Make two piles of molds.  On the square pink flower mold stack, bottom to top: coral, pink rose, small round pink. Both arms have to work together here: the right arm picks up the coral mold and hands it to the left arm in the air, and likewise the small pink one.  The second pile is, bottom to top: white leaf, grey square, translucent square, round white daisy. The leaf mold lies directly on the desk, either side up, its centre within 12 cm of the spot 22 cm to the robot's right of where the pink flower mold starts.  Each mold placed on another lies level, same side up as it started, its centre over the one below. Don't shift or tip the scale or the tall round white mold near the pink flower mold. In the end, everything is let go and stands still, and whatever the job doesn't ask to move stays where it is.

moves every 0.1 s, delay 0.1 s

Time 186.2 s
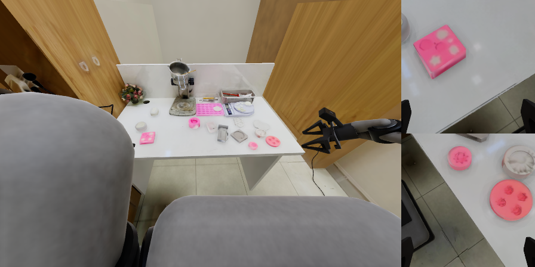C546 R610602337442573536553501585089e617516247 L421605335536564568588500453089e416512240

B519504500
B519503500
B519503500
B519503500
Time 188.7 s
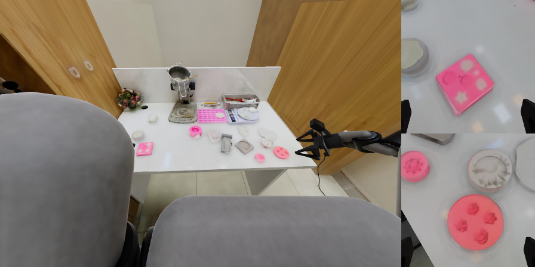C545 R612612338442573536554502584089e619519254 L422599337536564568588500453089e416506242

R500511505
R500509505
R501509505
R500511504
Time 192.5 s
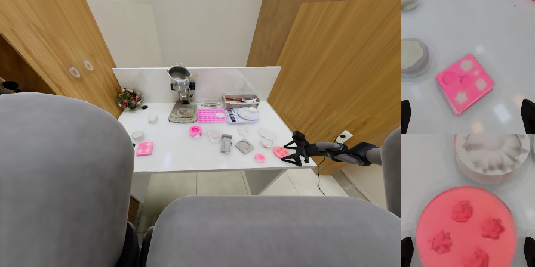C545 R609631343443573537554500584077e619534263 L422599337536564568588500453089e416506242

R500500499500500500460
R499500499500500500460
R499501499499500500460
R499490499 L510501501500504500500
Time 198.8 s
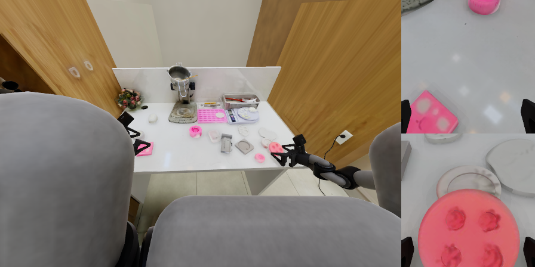C545 R602628347454547575585500552088e620536260 L440599340556561557572499431089e414510247

hold
R500500500500500500460
R500500500500500500460
R500500500500500500460
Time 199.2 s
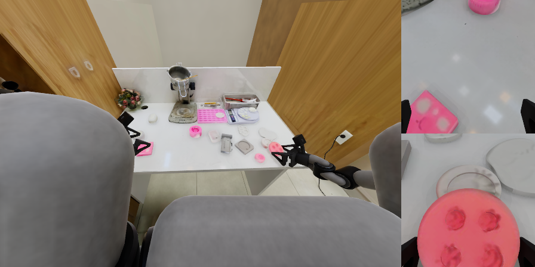C545 R602628347454547575585500552077e620536260 L440599340556561557572499431089e414510247

R500500500500500500460
R500500500500500500460
R500490500 L514501502501507499500
R500480500 L530502505501513498500
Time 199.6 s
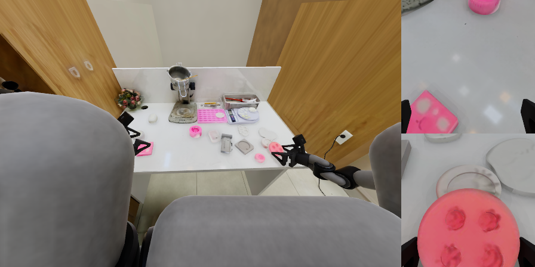C545 R602628347454547575585500552077e620535260 L440599340556561556571499430089e414511247

R499467501 L539501507502516497500
R503459502 L540501506502517497500
R494461501500498499490 L538502505501517497500
R483467499499494499490 L538503506501516497500
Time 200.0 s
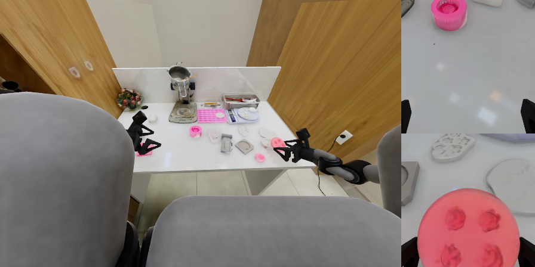C545 R600616347454548575585500552077e620527256 L456600342571558541551498414089e413516254

R470479499499490498490 L539502506502516497500
R465488499499488497490 L538503505501516497500
R462494498498488497490 L538503505501516497500
R460495499498488498490 L538502505502516497500
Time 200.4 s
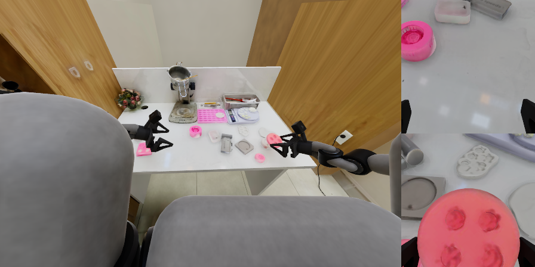C545 R589611347447553567577497563077e620523255 L471601345580555525531499405089e413523262

R457494500499487498490 L539503505501517497500
R457494499499487498490 L538503505501517497500
R458493499498487498490 L539502505502516497500
R458494499498487498490 L539502503501516497500
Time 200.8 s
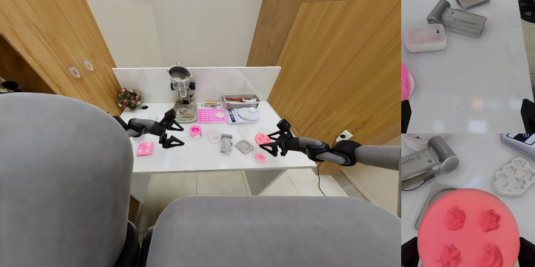C545 R574611347440557556566496575077e619523258 L485602347585552507508500400089e415531271

R458493500499487498490 L539501502500510498500
R457494499499487498490 L539500502500503499500
R457493500498487498490 L524499501
R457492500498487498490 L509499500
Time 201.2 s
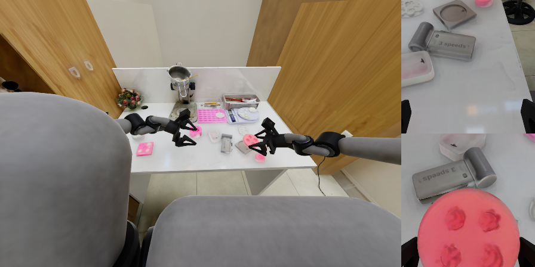C545 R559611346435561544554496584077e618525262 L499603346587549498498499400089e418537277

R457491500499487498490 L499498502
R457491499499487498490 L497499502
R457492499499487498490 L498499502
R458492499499486498490 L497499502
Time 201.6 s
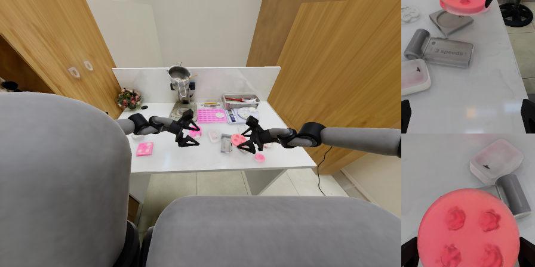C545 R545609346431565532540497592077e616528268 L500603347587549498498500400089e418537277

R458492499499486498490 L498500501
R458492499498487498490 L498500500
R460493500498488497490
R461494500499487497490
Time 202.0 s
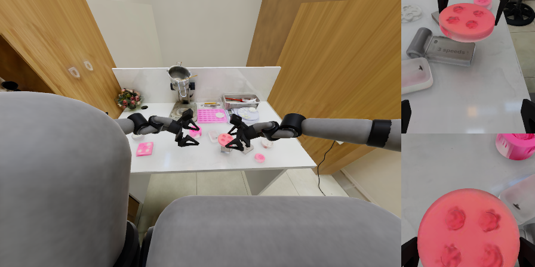C545 R529608346430569518523498597077e612531277 L499603347587550499499500400089e418537277

R463494499499488498490
R468494499499490498490
R475495499499492498490
R486495500499495499490
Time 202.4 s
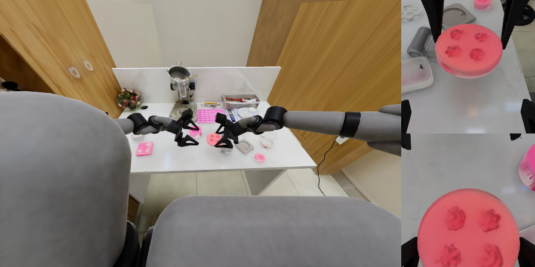C545 R517607346430571508510499599077e607534284 L499603347587550499499500400089e418537277

R489496499499496499490
R490497500499496499490
R487496499500495499490
R489496499500495499490
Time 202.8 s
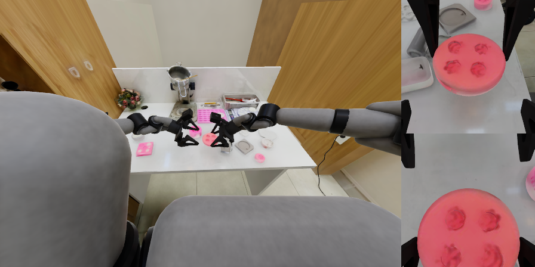C545 R513607346431572504506500600077e604534287 L499603347587550499499500400089e418537277

R491496499500496499490
R492497500499497499490
R492496499499497499490
R491496499500496500490
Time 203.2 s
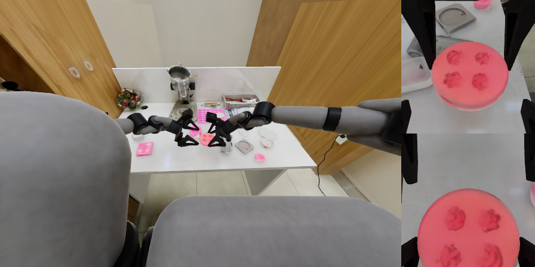C545 R509607346432573501502501600077e602535289 L499603347587550499499500400089e418537277

R494497499
R497497500
R499497499
R499497499
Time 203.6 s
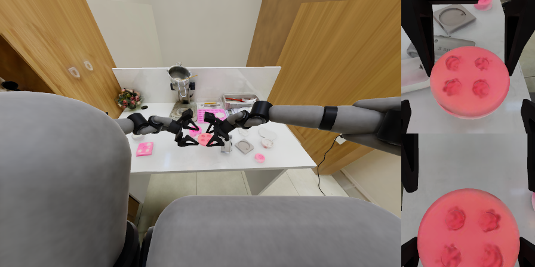C545 R508607346432573500501500600077e601535290 L499603347587550499499500400089e418537277

R499497499
R499497499
R499497500
R499498500
hold
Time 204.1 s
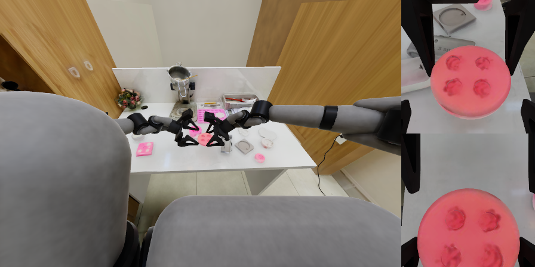C545 R508606346432573500500501600077e601535290 L499603347587550499499500400089e418537277

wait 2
L505503499
L508506498
L510507496
L511506496
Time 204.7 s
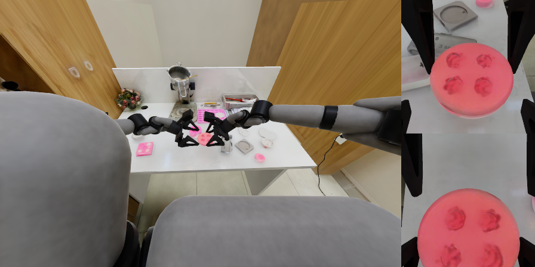C545 R508606346432573500500500600077e601535290 L500604347586551500500501400089e419537277

L509504497
L508503498
L510503498
L512503497
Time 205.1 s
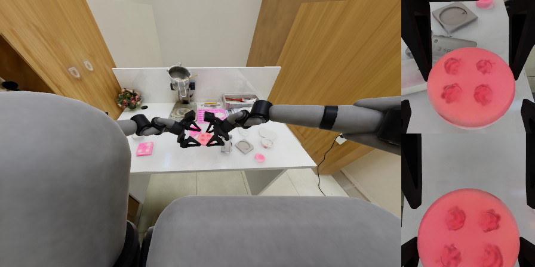C545 R508606346432573500500500600077e601535290 L502604347586551500500501400089e419538278

L511502497
L507502498
L504502499
L503502499
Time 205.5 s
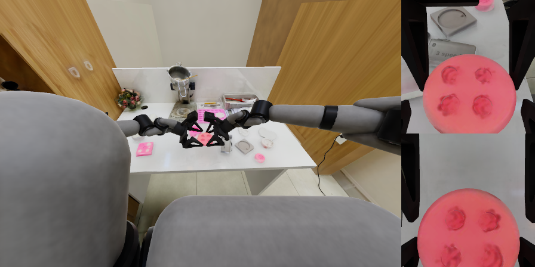C545 R508606346432573500500500600077e601535290 L504605346586550500500501400089e420538279

L503502499
L503502499
L502501499
L501501499
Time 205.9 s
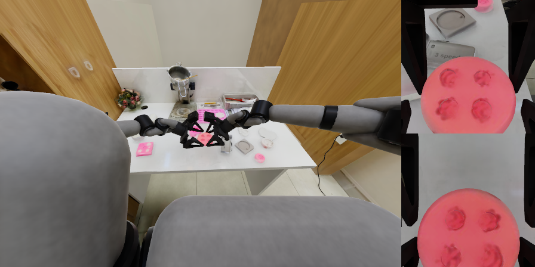C545 R508606346432573500500500600077e601535290 L505605346587550499499500400089e420539279

hold
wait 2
L500500500500500500460
L500500500500500500460
L500500500500500500460
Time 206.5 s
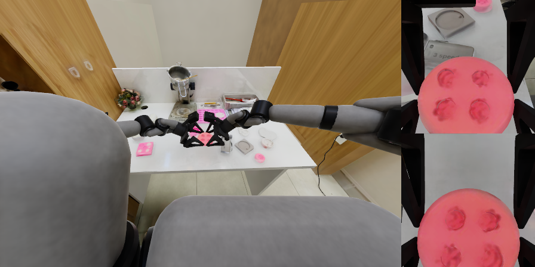C545 R508606346432573500500500600077e601535290 L505605346587550499499500400075e420539279

L500500500500500500460
L500500500500500500460
hold
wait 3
R500500500500500500514
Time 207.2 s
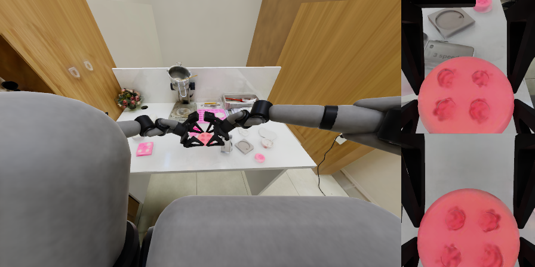C545 R508606346432573500500500600077e601535290 L505605346587550499499500400075e420539279

R500499500500500500514
R500499500500500500513
hold
hold
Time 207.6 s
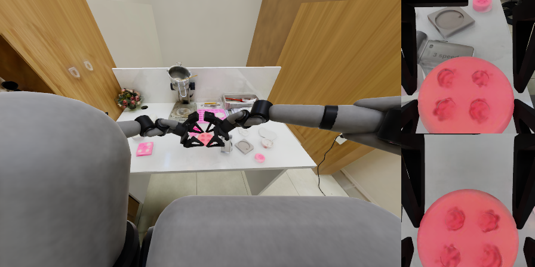C545 R508606346432573500500500600089e602535290 L505605346587550499499500400075e420539279

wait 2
R515500500 L487499501
R529500500 L474500500
R541502504499503497500 L465502500500493500490
R542504507499505496500 L463502501500485501490
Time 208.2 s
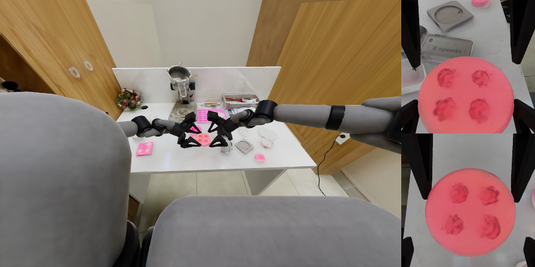C545 R516606346432573499500501600089e604533287 L498606346586551502502500400075e418537276

R538503511499506495500 L466502500501483500490
R538504514498508493500 L469502497500484499490
R539505515497509492500 L467503498500483499490
R537504515497509493500 L467503498500483500490
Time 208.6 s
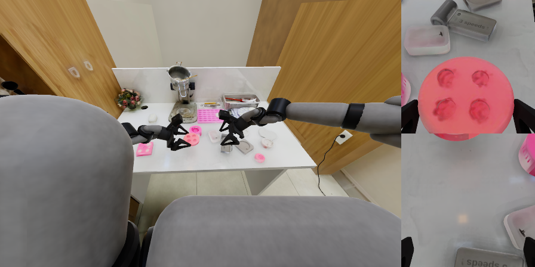C545 R527607349437577502506502600089e607530284 L486608347584551520523500403075e415533270

R538504516497510493500 L467502499500483500490
R538503516497510493500 L468502499500483499490
R538503515497510493500 L468501499501483499490
R538503515498509492500 L468503498500484500490
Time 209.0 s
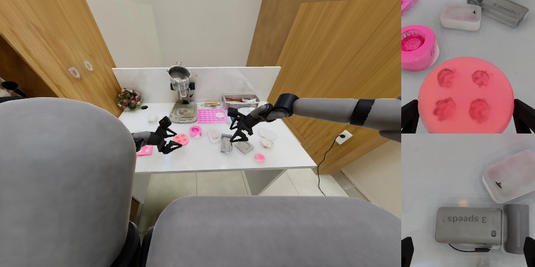C545 R542608356446584506520505598089e607527283 L472610347575551542549501413075e413529263

R538503514497509492500 L468502499500484499490
R537503515497509493500 L468501500501483499490
R537503516498509493500 L468502498501483500490
R536504515498509492500 L469502497500483500490
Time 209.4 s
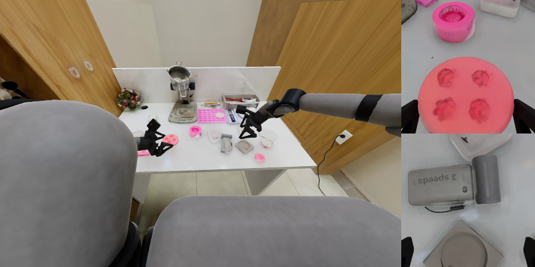C545 R556610362455589509532506595089e607526283 L460612347563551558567501426075e412526259

R535503514497509492500 L468501499500483499490
R533502514497508493500 L468501500501483499490
R533502515498508493500 L468502499501483499490
R534503514498508493500 L467503498500483500490
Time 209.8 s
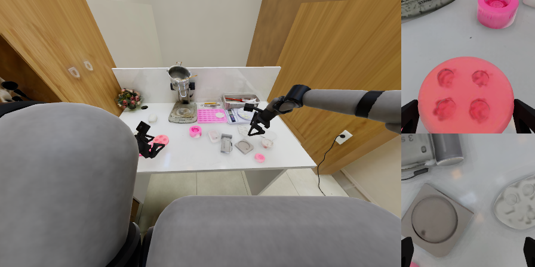C545 R570611367465593511543506590089e606526285 L448613348548550572583500444075e412525257

R533503514497508493500 L466502498500483500490
R533503514497509493500 L466501499501483500490
R532503514498508493500 L466502499501483500490
R531503514498508493500 L466503498500483500490
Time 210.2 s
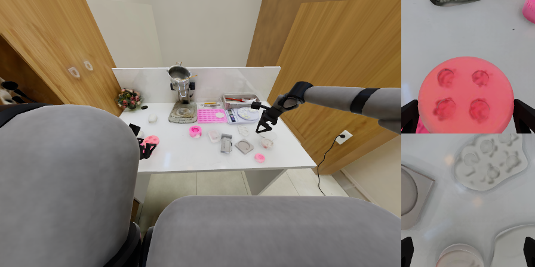C545 R582612372474596511552505585089e603527288 L437614348532550580593500462075e412524256

R532503514497508493500 L474509498500487500490
R532503513497508493500 L481514499501491500490
R518503507498505496500 L491511499501496499490
R514506506498505497500 L501509501
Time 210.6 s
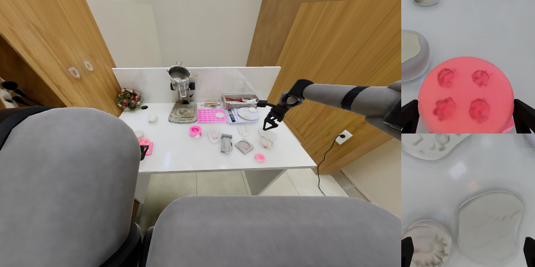C545 R596613378485598510562502579089e599529293 L427620346518551584598501478075e412527256

R516508507498505496500 L501507503
R519509507498506495500 L501508502
R510510500498503498500 L502504501
R502513498 L501500502
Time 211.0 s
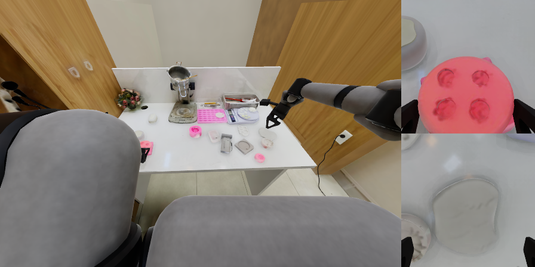C545 R601613381490599510566499575089e596530295 L427623346518551584598500479075e411530258

R501515497 L500499503
R501516498 L500500502
R502515498 L501500502
R503513499 L501500502
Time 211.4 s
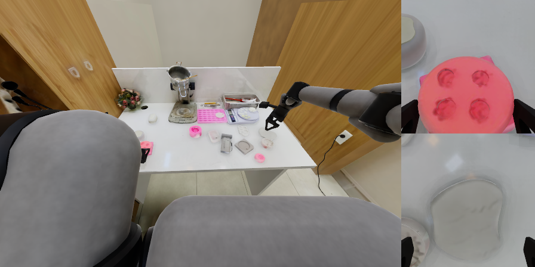C545 R601618380489599508566501575089e595532296 L427624347518551584598500479075e411531258

R502511500 L501501501
R503511500 L501502501
R503511500 L501502501
R503509500 L501502500
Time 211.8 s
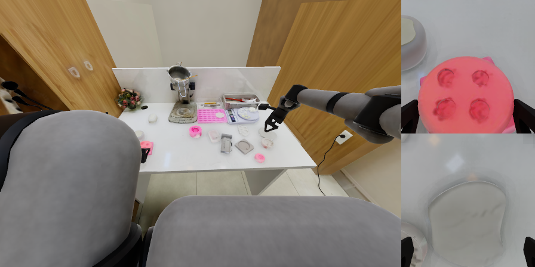C545 R601620381488599508566502575089e595534297 L427624347518550585598500479075e411531258

R503506499
R503504500 L502502499
R503504500 L502501499
R503504500 L501501499
R503503500 L501501500
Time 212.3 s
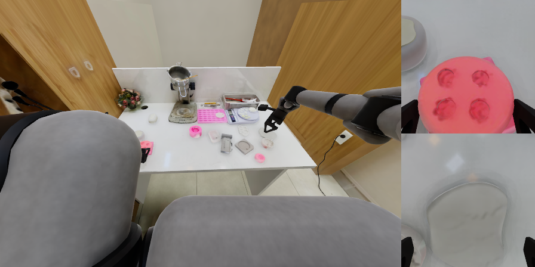C545 R601621381489599508566501575089e594535297 L427624347519550585598500479075e411531258

R502503499
R502502500 L501501499
hold
hold
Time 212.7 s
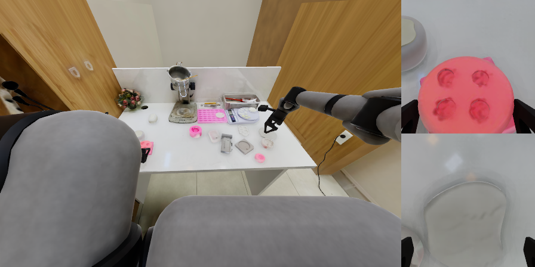C545 R602622380489599508566501575089e594535297 L427624347519549585598500479075e411532258

hold
hold
L501501500500500500515
L501501500500500500515
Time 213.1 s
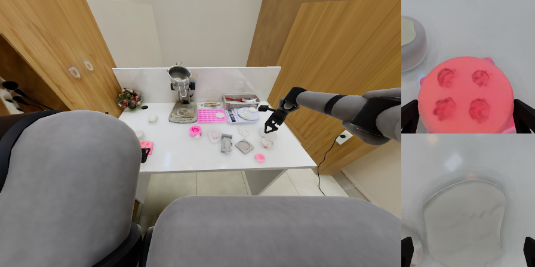C545 R602622380489599508566501575089e594535297 L427624347519549585598500479075e411532258

L501501500499500500514
hold
hold
hold
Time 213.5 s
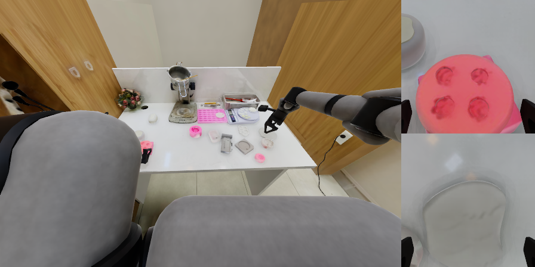C545 R602622381489599508566501575089e594535297 L427625347519550585598500479088e411532259

hold
L499496497
L498492494
L497488493
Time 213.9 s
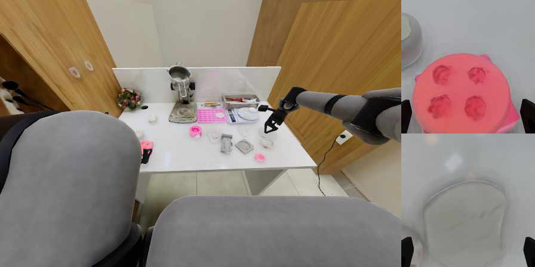C545 R602622381489599508566501575089e594535297 L428625346519551584598499478088e411531258

L494486494
L496484493
L496482491
L504480494501503501500
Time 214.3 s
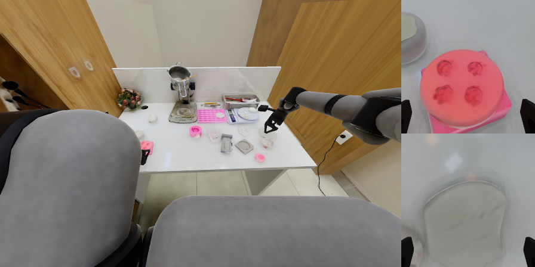C545 R602622381489599508566501575089e594535297 L427621343519552584598500478088e411527256

L511478499500506502500
L522485509499509502500
L527493515498510502500
L531497519498511502500
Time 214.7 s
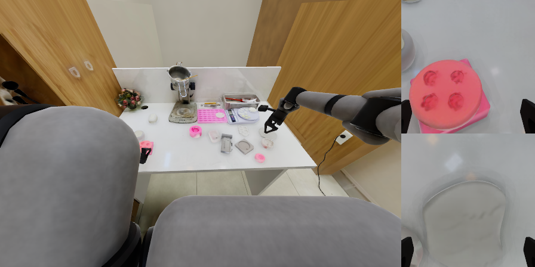C545 R602622381489599508566501575089e594535297 L432616342523554581596502471088e412522254

L537495522498512501500
L536495521498512501500
L535496520498512501500
L535497520498511501500
